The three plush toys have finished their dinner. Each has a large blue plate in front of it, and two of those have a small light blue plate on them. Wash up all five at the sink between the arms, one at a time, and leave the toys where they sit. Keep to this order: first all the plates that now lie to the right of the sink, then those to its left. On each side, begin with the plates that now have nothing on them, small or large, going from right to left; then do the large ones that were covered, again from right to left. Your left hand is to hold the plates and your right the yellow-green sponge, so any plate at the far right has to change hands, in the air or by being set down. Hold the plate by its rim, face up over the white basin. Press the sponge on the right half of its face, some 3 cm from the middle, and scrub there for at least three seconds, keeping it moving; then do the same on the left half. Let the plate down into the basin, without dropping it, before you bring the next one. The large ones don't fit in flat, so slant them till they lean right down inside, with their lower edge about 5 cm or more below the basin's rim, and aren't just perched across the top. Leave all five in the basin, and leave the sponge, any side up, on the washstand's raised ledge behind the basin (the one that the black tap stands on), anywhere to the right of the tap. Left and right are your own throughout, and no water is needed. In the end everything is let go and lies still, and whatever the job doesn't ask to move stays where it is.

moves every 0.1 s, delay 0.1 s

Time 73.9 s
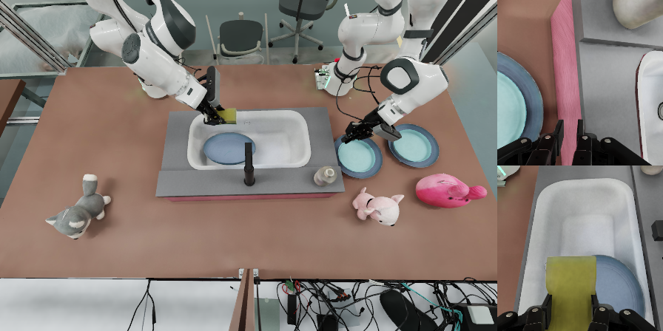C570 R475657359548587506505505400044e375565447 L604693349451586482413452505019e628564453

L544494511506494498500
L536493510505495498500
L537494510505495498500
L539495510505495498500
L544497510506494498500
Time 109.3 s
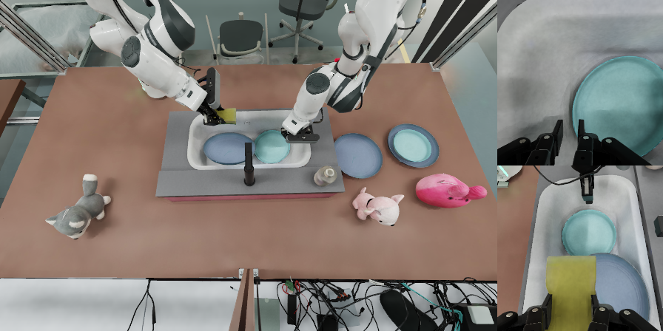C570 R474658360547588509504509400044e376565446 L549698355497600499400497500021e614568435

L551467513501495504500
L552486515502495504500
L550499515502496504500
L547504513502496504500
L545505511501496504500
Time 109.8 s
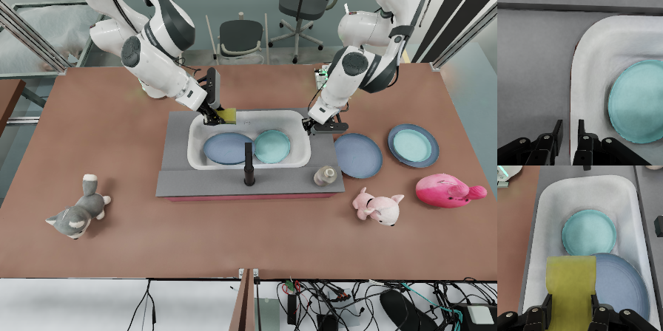C570 R474658360547588509504509400044e376565446 L570689358495600498400495496021e621564451

L533503508501497505500
L533502507500497505500
L535502506499497505500
L540503506499496505500
L532502506499496505500
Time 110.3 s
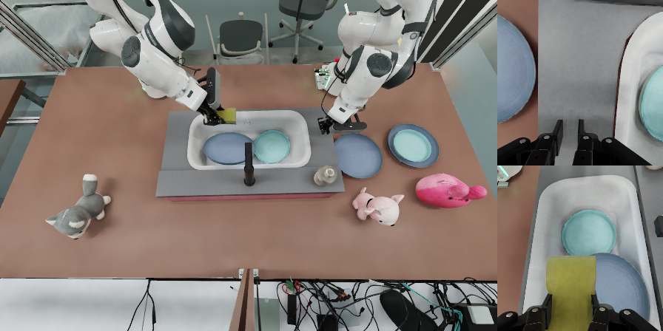C570 R474658360547588509504509400044e376565446 L585691360493600499400493493021e624564457

L534501506499496505500
L535501505499496505500
L539502505499496506500
L532501504499497505500
L533501504499496505500
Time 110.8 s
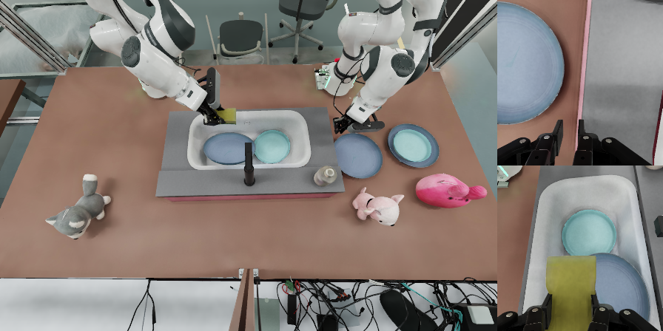C570 R474658360547588509504509400044e376565446 L601693361491600498401490490021e627564461

L534501504498496505500
L539502504498496505500
L532501504498497505500
L534501504498496505500
L535501503498496505500
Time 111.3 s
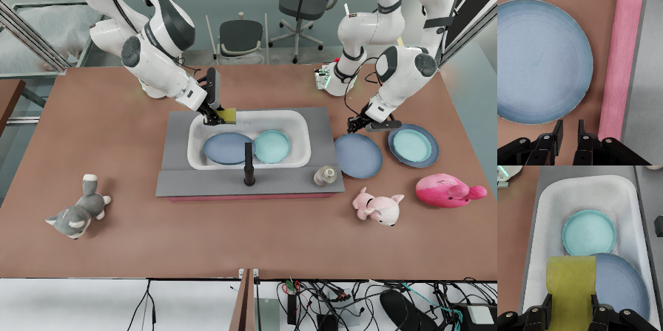C570 R474658360547588509504509400044e376565446 L615695363488599498402488487021e629564464

L540501503498496505500
L533500502498497504500
L534501502498496504500
L536501503498496504500
L541502503498496504500
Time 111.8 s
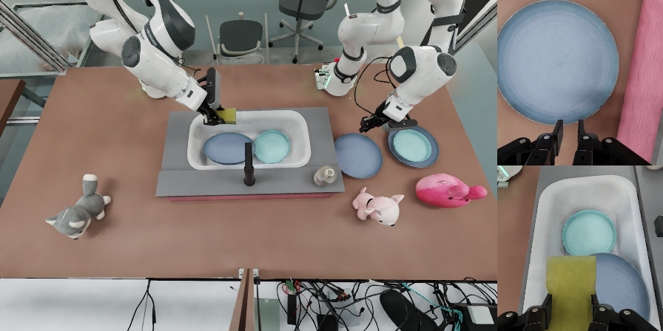C570 R474658360547588509504509400044e376565446 L630696364485599497403484483021e631564465

L535502502498497504500
L537502502498497503500
L538503502499497503500
L543504502499496503500
L537504500500497503500
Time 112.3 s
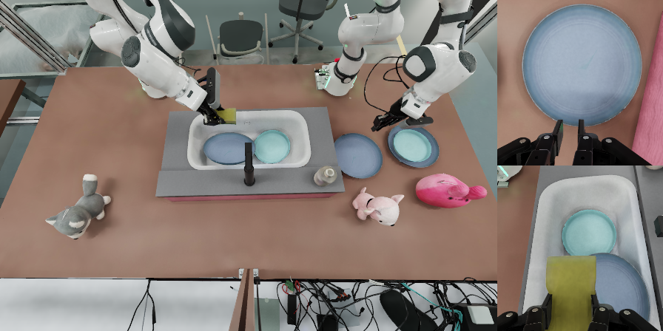C570 R474658360547588509504509400044e376565446 L643696366482598494404481481021e632564465

L540506499500497503500
L542506497501497503500
L548507496501497503500
L541507495501497502500
L543507495502497503500
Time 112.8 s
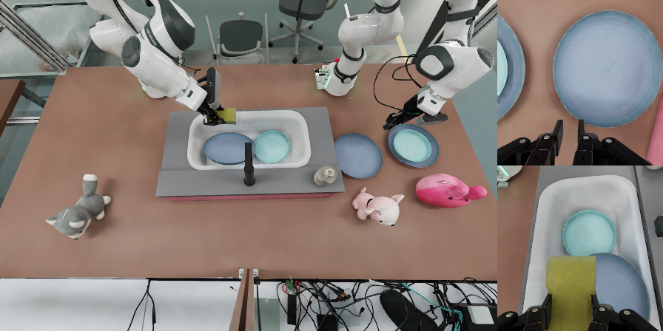C570 R474658360547588509504509400044e376565446 L659698368480598491405478479021e635564463

L544507495502497503500
L548507496502496504500
L541507495502496504500
L542507496502496504500
L544507496502497504500
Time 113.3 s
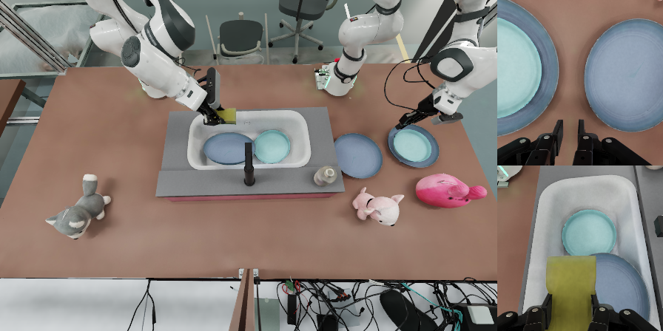C570 R474658360547588509504509400044e376565446 L674699369479597491406477476021e637564457

L548508496501497505500
L542507495501497504500
L544508496501497504500
L545508495502496504500
L550508496501496504500
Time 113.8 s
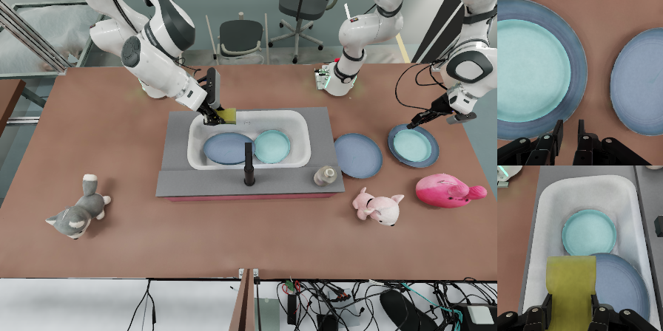C570 R474658360547588510504509400044e376565446 L688701370476597490407474473021e641565449

L543508495501497504500
L545508496501497504500
L546509495501497504500
L551509495501497504500
L543509495501497503500
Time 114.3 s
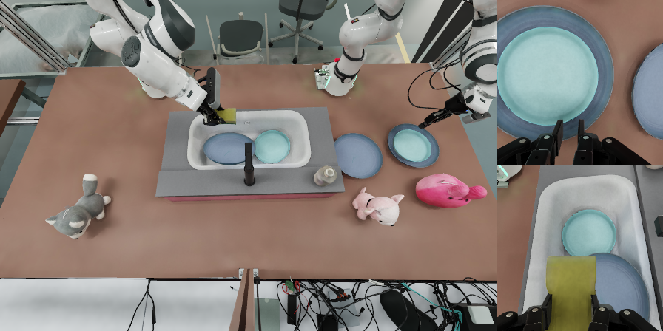C570 R474658360547588509504509400044e376565446 L704702371474596489409471470021e645568439

L545510495501497504500
L546510494501497504500
L550510495500497504500
L544509495500498503500
L540510494500498503500
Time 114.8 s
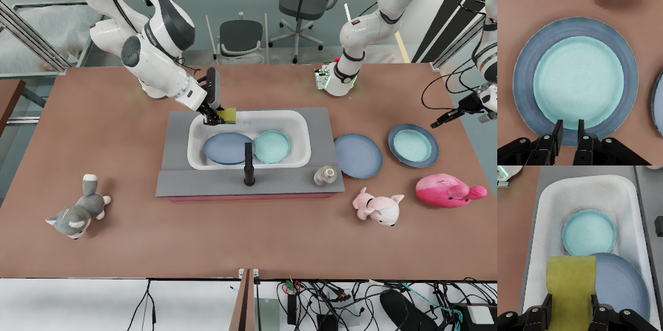C570 R474658360547588509504509400044e375565446 L719703373472595488411470467021e650572430

L534509493500498504500
L531509492500498504500
L528508492500498503500
L524508492500499503500
L519508492499499503500
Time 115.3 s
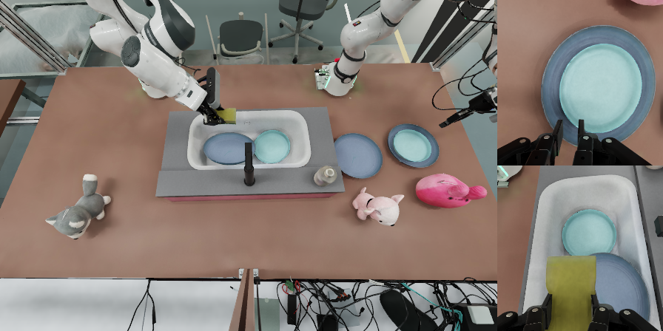C570 R474658360547588509504509400044e375565446 L729704374471595488412469465021e655576424

L516508491499499503500
L515508492499499503500
L514507491499499503500
L514507491499499503500
L512507491
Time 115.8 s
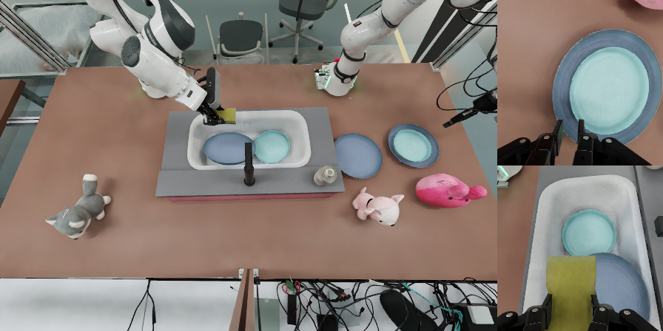C570 R474658360547588509504509400044e375565446 L733705374470595489412468464021e658578421

L509507491
L507507490
L505507490
L504507490
L503507490
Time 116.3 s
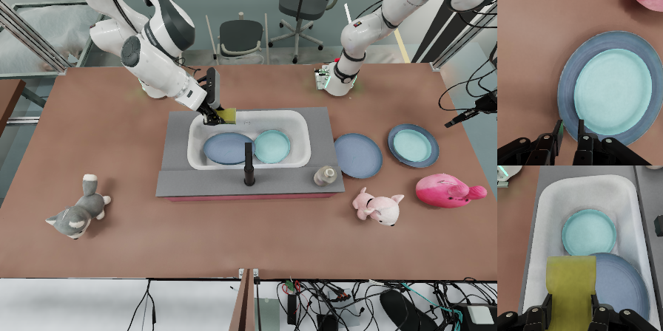C570 R474658360547588509504509400044e375565446 L735705374470595489412468464021e659580420

L503506491498500502500
L504506493
L503505495
L502503497
hold
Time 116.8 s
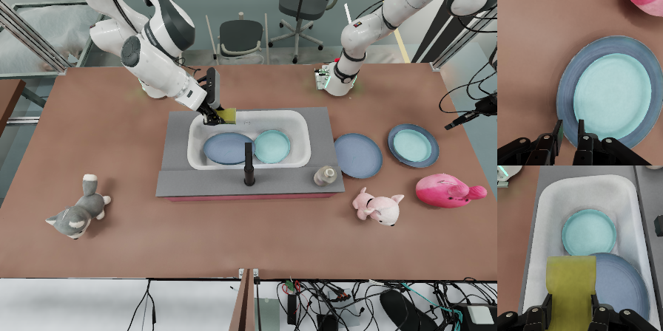C570 R474658360547588509504509400044e375565446 L735707372468594487413466464021e660581418

hold
L499497501
L499497501
L498498501
L498498501
L498498501
L498498501
L498498501
L493511499
L488525496
L486532496
L487542496
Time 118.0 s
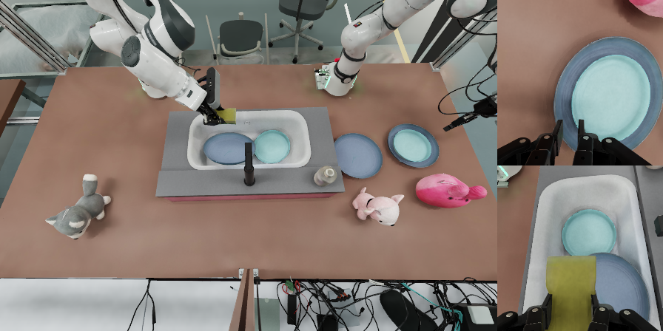C570 R474658360547588509504509400043e375565446 L733709370467593486413464465021e661583417

L489545497
L492543498
L495535499
L498529500
L499525500
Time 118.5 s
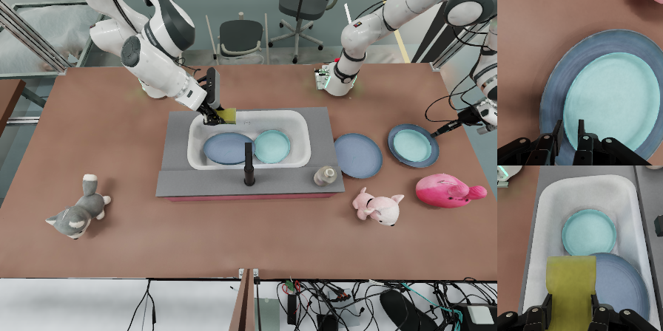C570 R474658360547588509504509400043e375565446 L728721368466593487414464465021e662586413

L499523500
L499521501
L500520502
L500519502
L500519502
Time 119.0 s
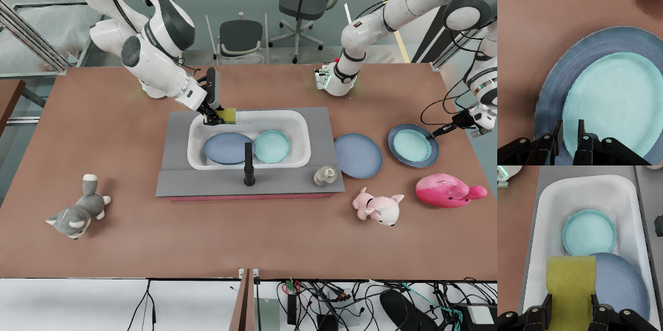C570 R474658360547588509504509400043e375565446 L727726368466593487414464465021e662587411

L500519502
L500518502
L500515502
L500515502
L500515502
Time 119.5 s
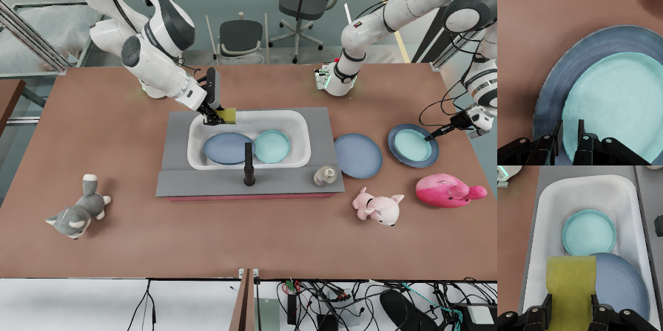C570 R474658360547588509504509400043e375565446 L727727367467593486414464465021e663588411

L500515502
L500515502
L499514502
L497512502
L496509502
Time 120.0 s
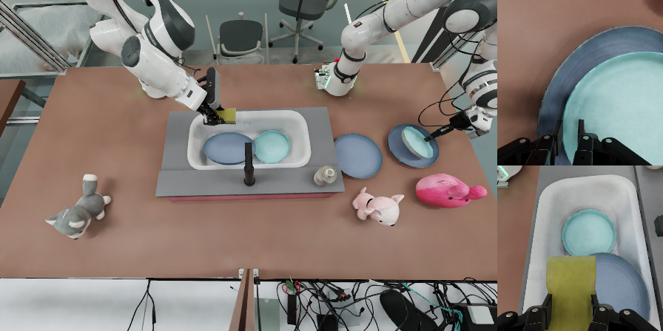C570 R474658360547588509504509400043e375565446 L728729367469594486413466465021e663589410

L497506502
L499502501
L502499502
L503499503
L503499503
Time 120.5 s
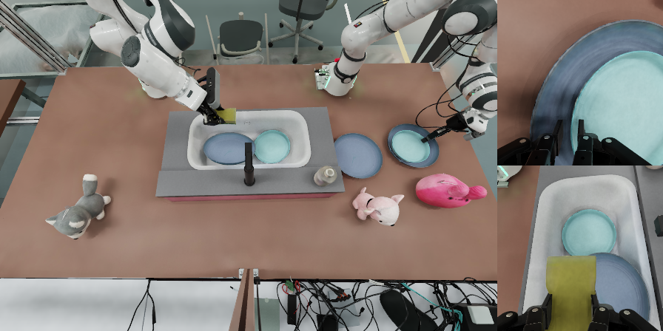C570 R474658360547588509504509400043e375565446 L726731367468594487413465465021e663589410

L503499502
L503499503
L503499503
L503499502
L503499502
L502499502
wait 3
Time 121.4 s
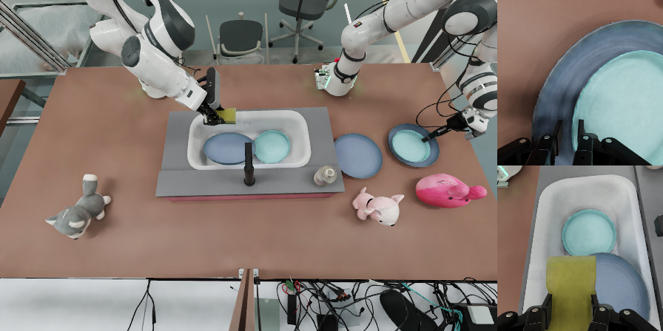C570 R474658360547588509504509400043e375565446 L727731368468594487413466464021e663589410

hold
L499499500501500500479
L499499500501500500479
L499499500501500500481
L498499499
L498499499
